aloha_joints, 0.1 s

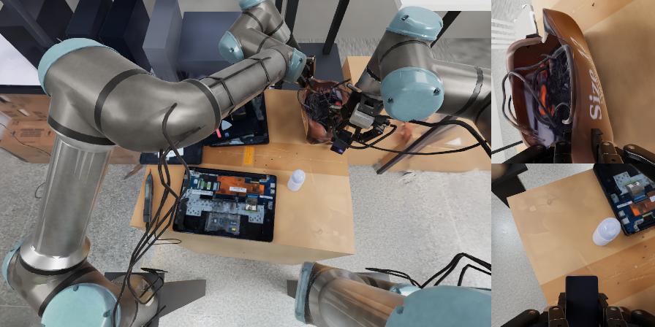R joints 76 -95 117 -102 -88 15, 404 -256 167, -16 8 -98, 49 87 -1, 36. L joints 55 -40 63 -125 -129 -18, 653 -201 101, -24 -60 -77, 28 71 -64, 25. Camera 76 0 759, 40 0 -92, 0 -100 0
[0.956, -0.692, 1.103, -2.182, -2.245, -0.308, 0.29, 1.331, -1.652, 2.042, -1.787, -1.530, 0.263, 0.41]

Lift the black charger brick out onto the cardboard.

[0.956, -0.692, 1.103, -2.182, -2.245, -0.308, 0.00, 1.324, -1.647, 2.072, -1.821, -1.530, 0.256, 0.18]
